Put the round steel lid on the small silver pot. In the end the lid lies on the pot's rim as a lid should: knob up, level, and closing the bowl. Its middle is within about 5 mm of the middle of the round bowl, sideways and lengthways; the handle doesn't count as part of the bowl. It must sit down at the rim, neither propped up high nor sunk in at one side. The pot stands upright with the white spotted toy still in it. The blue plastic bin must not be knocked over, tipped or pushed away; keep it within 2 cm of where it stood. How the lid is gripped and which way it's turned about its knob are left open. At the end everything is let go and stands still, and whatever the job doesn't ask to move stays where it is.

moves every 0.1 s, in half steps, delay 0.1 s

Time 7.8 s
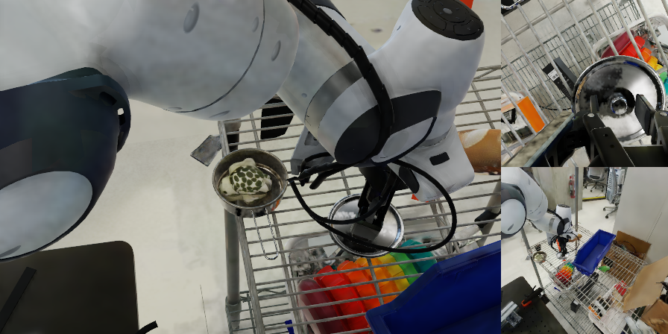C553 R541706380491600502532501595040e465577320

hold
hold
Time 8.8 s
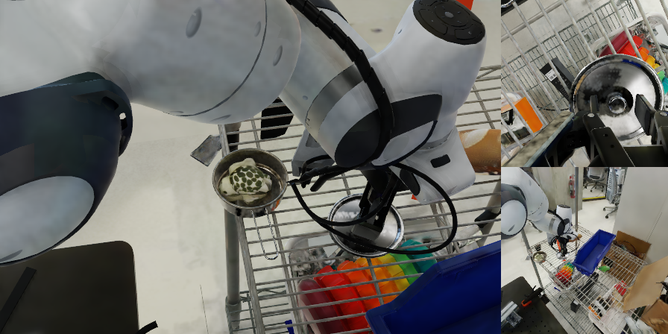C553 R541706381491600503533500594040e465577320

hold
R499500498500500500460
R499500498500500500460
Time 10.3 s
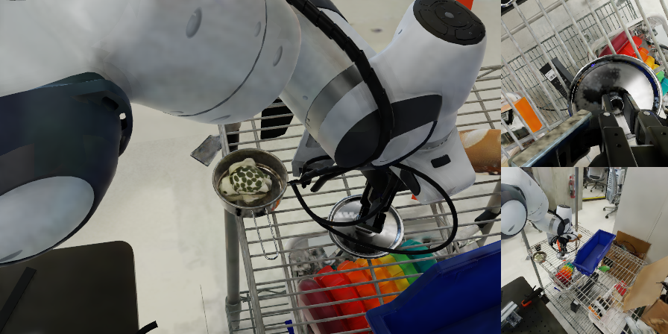C553 R541706381491600503532500595017e465577320

R497422500498478501490
R480390500498470501490
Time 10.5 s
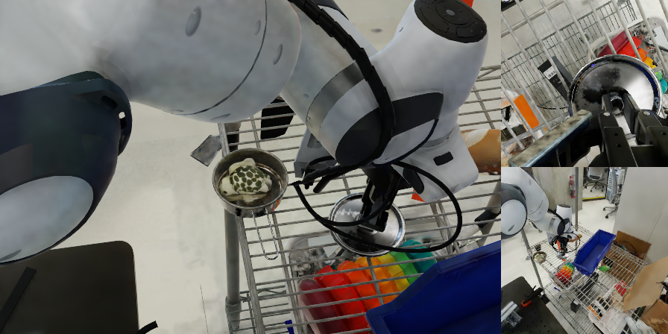C553 R542706381492600504530499595017e465577320

R460368500497466502490
R428382501494464502490
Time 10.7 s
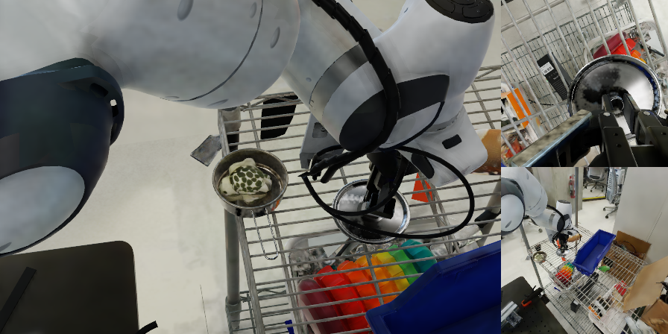C553 R542698383492600505522497598017e464573319

R404404501491464502490
R399442497491468502490
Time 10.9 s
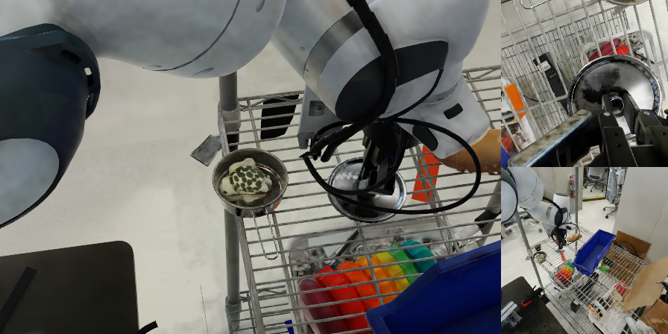C553 R539690385492599505513496599017e462566318

R401468493490470500490
R425484489489478498490
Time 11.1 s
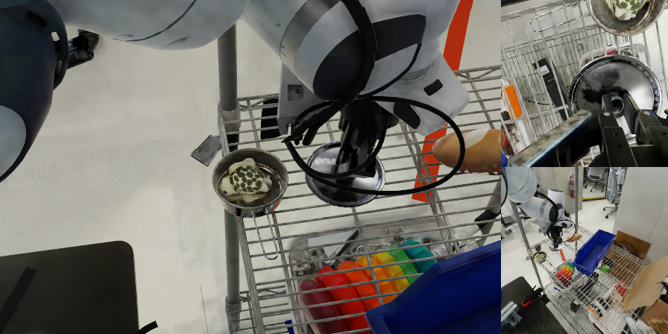C553 R531686387490599505506496600017e459561317

R449490488492486496490
R472490486492492496490
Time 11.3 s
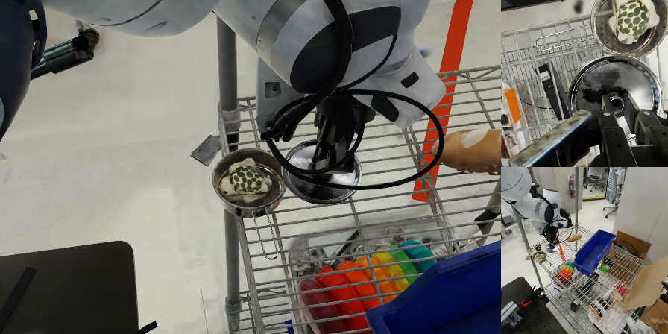C553 R525686387489599503501497600017e457558317

R489488486494494495490
R498486487494496495490
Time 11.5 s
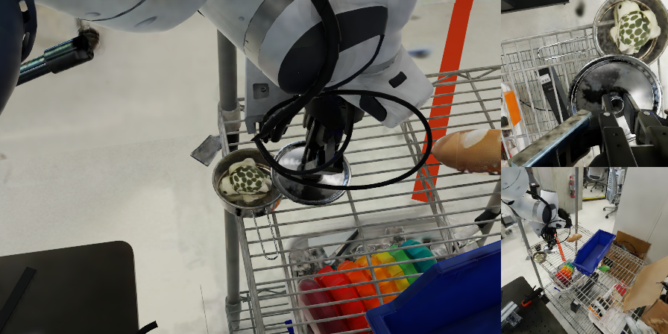C553 R523686387488599502500497600017e456557317

R502484489495496494490
R503486490495498494490
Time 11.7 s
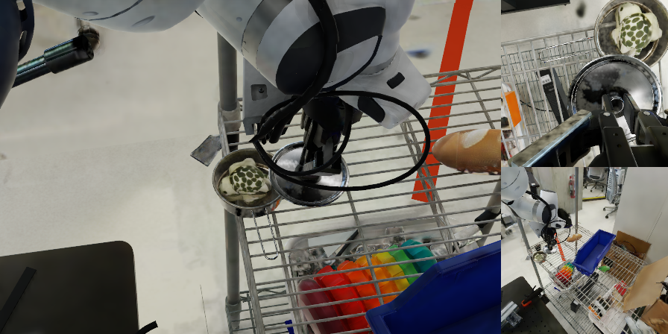C553 R523686387488599502499498600017e456557317

R503486490494498495490
R503488490494498495490
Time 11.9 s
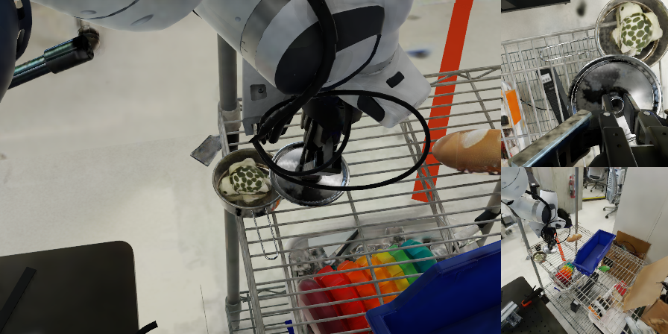C553 R523686386489599502499498600017e456556317

R502490493
R499494496
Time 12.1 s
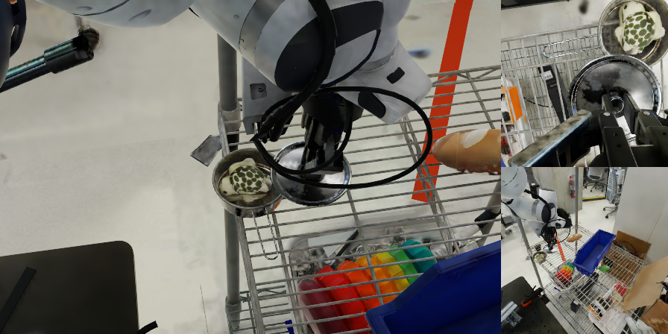C553 R523685386490600501497499600017e455556317

hold
hold
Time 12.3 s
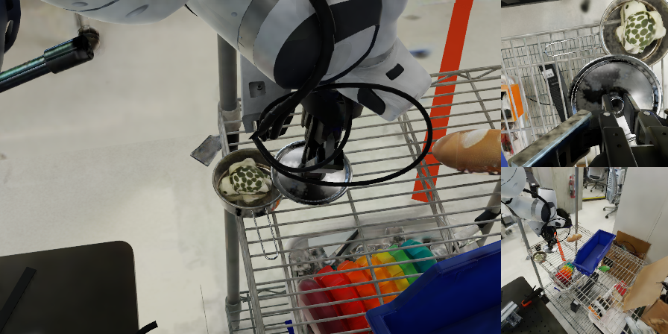C553 R523684386491600501497499600017e455555317

hold
hold
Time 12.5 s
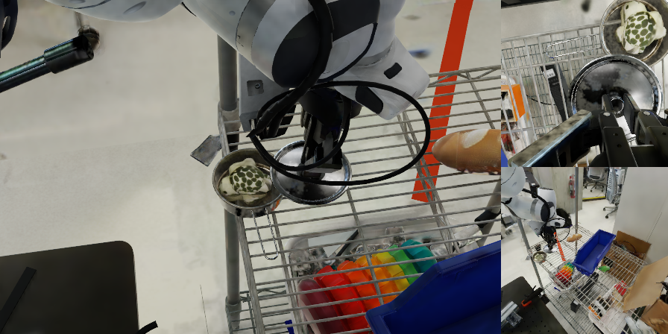C553 R523684385491600500498500600017e455555317

hold
hold
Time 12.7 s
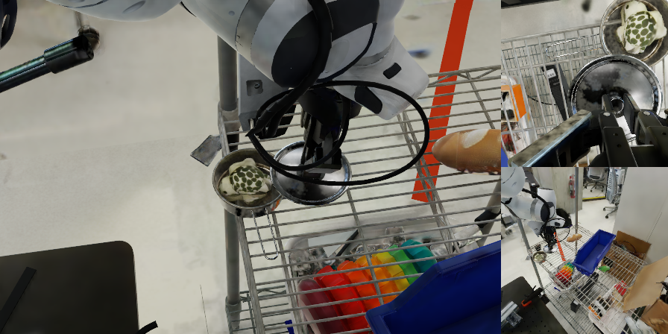C553 R523684385491600500498500600017e455555317

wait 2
R489502506
R479504513
R453508524
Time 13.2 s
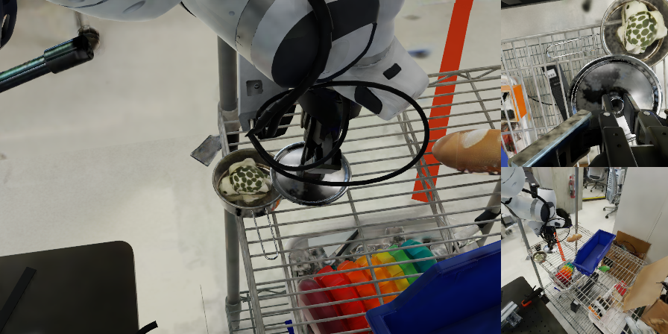C553 R523684385491600499498500600017e454555318

R433510534
R419516542
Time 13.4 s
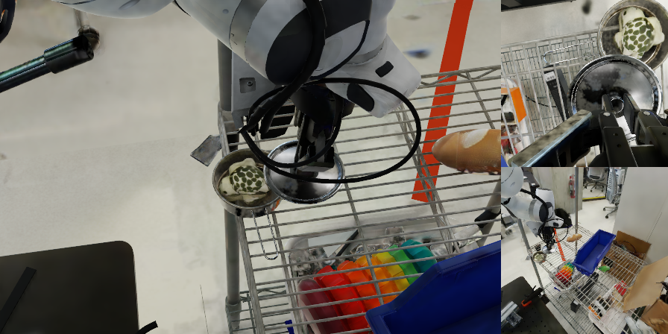C553 R520685387490600499498501600017e454555318

R416520544
R432530535
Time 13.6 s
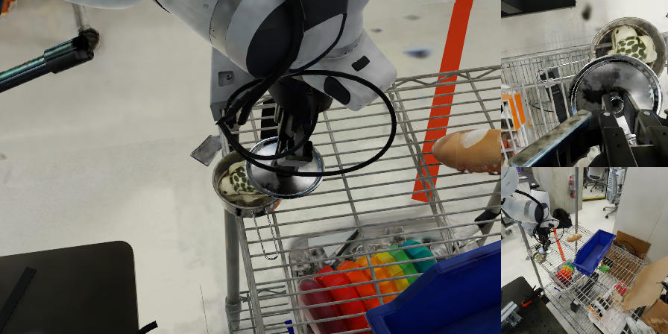C553 R514687390490599498498502600017e452554320

R447536526
R465540520
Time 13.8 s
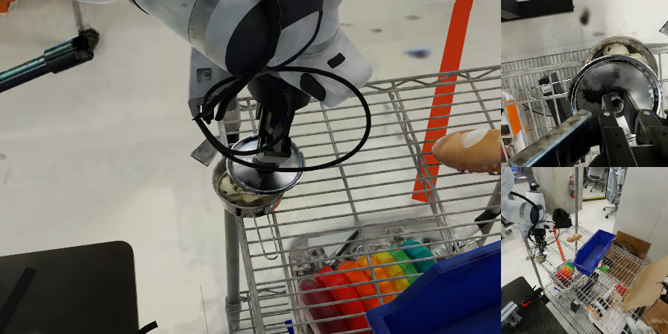C553 R509689391490599498498502600017e451554321

R469542525
R500500500500500500490
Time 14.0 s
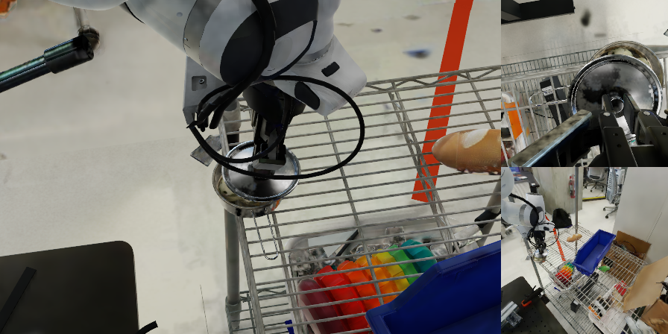C553 R508690390489599497499503600017e451554321

R500500500
R504496502
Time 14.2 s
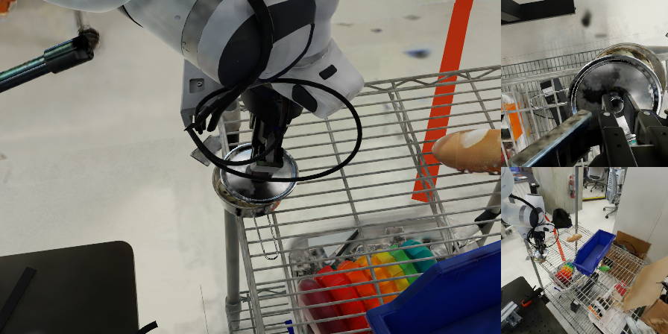C553 R508691390489599497499503600017e451554321

R504496502
R502496503
R502496503
R499498508502494503490
R493502515504488505490
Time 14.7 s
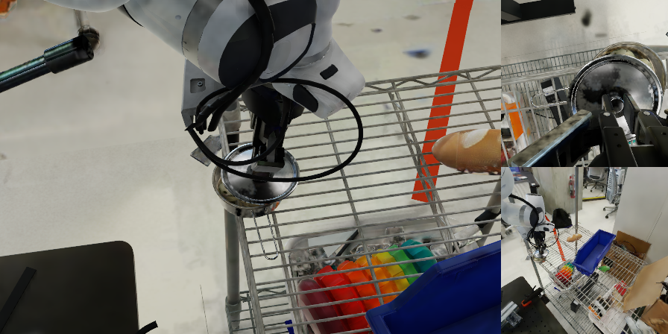C553 R508690390489599497499503600017e451554321

R489506518504478509490
R486508525507470512490
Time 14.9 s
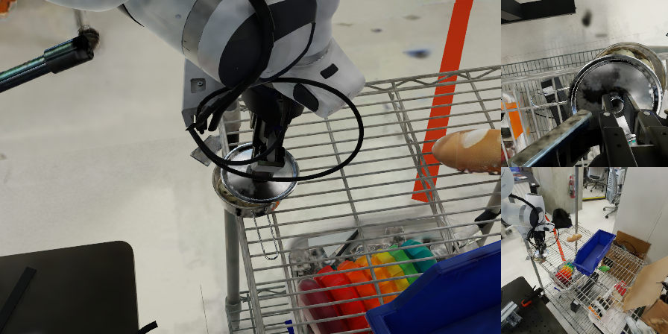C553 R508690390489599497497503600017e451554321

R484514532508474511490
R486520535507482510490
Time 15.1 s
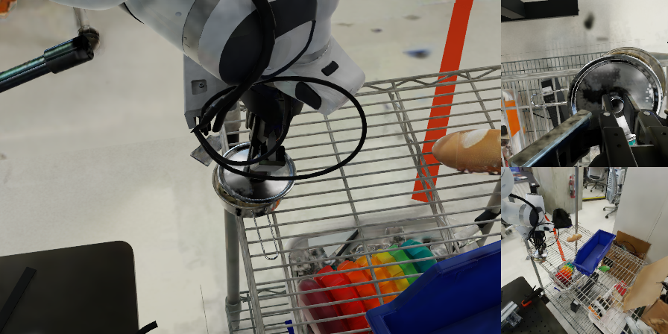C553 R507690390488599496491503600017e451554321

R490526530506490508490
R495532526505492506490
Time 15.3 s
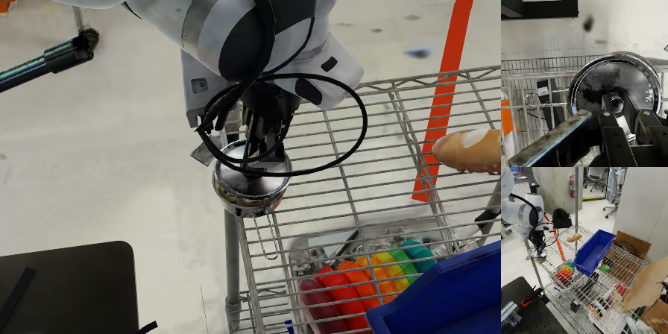C553 R506690392487599496487502599017e452555321

R497528522506494505490
R501522519505494504490
